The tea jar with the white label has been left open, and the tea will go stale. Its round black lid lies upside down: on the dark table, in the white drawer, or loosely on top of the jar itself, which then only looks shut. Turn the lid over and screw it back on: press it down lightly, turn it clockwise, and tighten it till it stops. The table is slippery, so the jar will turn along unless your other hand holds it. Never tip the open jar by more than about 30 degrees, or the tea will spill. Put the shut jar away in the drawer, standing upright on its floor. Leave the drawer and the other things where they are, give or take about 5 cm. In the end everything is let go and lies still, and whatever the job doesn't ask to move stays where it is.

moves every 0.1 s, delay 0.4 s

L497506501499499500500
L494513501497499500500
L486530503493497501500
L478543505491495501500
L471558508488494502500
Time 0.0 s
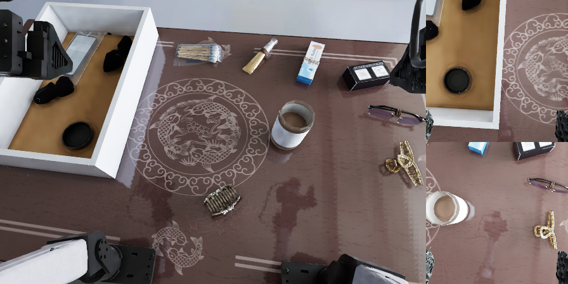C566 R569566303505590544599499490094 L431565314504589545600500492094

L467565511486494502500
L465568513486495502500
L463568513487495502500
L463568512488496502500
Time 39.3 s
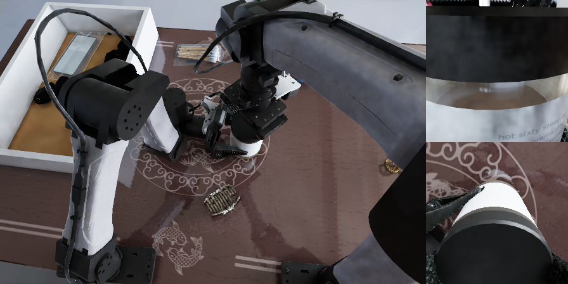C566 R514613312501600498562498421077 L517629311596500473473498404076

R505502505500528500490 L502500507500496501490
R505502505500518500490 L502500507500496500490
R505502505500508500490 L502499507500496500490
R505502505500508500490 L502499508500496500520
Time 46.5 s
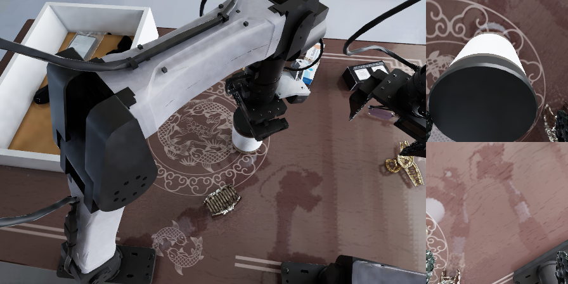C566 R565593296500600498567498426093 L514611313498600497536498407095

L500501505503500498500
L499501505
L499501504
L499498504
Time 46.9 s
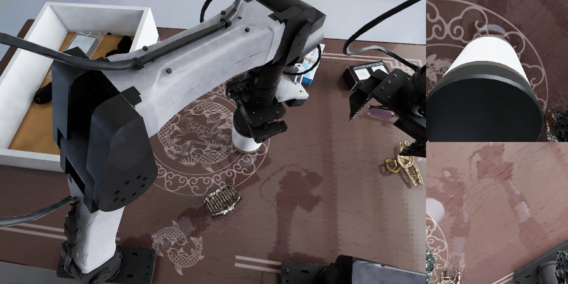C566 R565593296500600498567498426093 L514614313498600498536498407095

L499496504
L499494504
L498494503
L499493502
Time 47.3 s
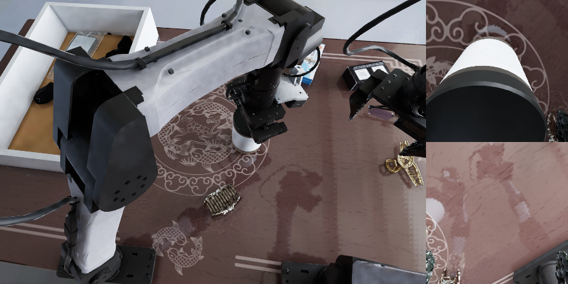C566 R565593296500600498567498426093 L515615313498600498536499407095

L499494501
L499496500
hold
hold
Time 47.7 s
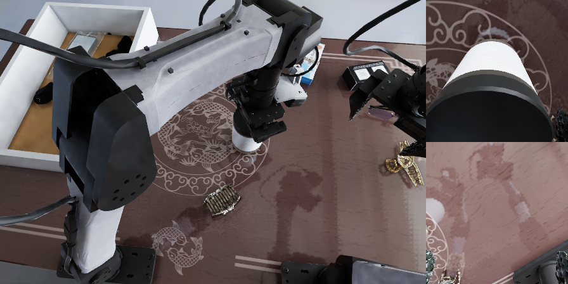C566 R565593296500600498567498426093 L515616314499600498537499407095

hold
hold
L499501499499501501464
L499501499499501501464
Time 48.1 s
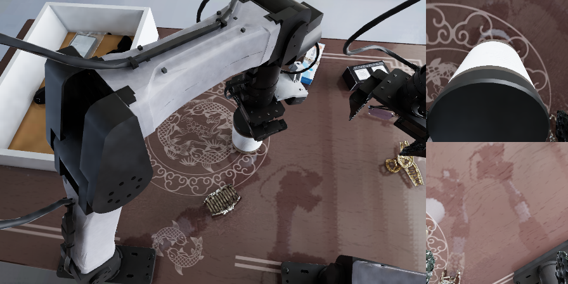C566 R565593296500600498567498426093 L515614314501600500537500407095

L499501499499501501482
L500501499499500501483
L500500499499500501483
L500500499499500501483
L500496499
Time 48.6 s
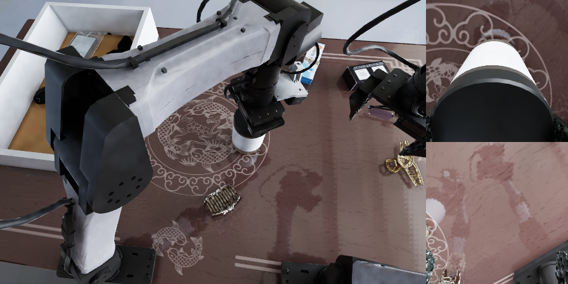C566 R565593296500600498567498426093 L515614315500600500536500407077

L500491499
L497480500
L494471501501500499490
L480464501
L467459501502500499490
L451452501504500497490
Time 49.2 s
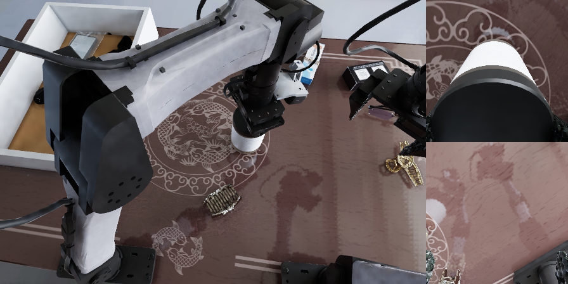C566 R565593296500600498567498426093 L514612314500600500536500407077

L442446501507500495490
L443455498506501496490
L449468498504502498490
L457480499502503500490
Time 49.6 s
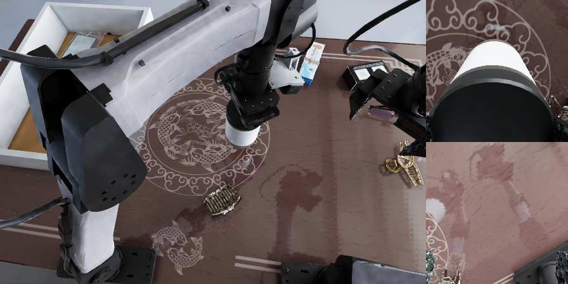C566 R565593296500600498567498426093 L509604316500600500537500407077

L472492499501503501490
L470493499501503501490
L466491499502503500490
L458488501503502500490
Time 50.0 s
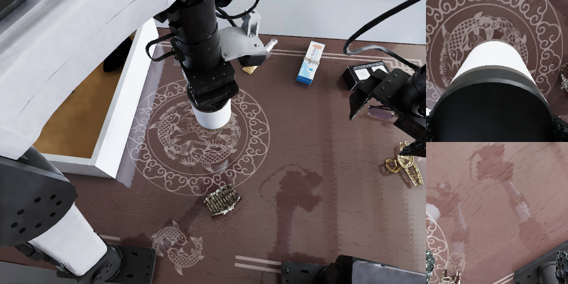C566 R565593296500600498567498426093 L491589317506600507539505408077

L467489500503502500490
L469490499503503500490
L467494499502503501490
L459495501502502501490
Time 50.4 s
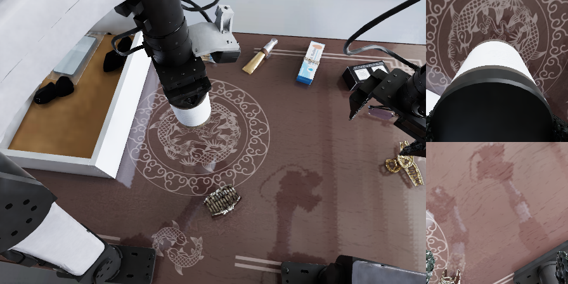C566 R565593296500600498567498426093 L480587318504600508538506408077

L467495501
L468494500502503501490
L467495500502504501490
L459496501502503502490
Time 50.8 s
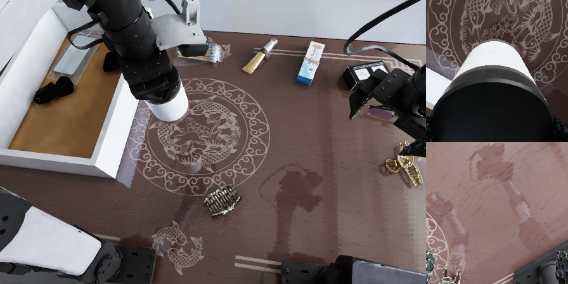C566 R565593296500600498567498426093 L469584319504599510538508408077

L468496500502503501490
L469497500502504501490
L467498500502504502490
L459498501502503502490
